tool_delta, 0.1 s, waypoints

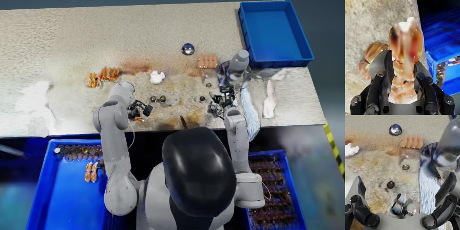R 266 995 607, -18 24 95, 98 3 18, 126. L -247 1135 490, 6 97 -22, -26 -20 -95, 29. Camera 1202, -1 91 41, 100 1 0

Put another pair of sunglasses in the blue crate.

L477527503496502485494
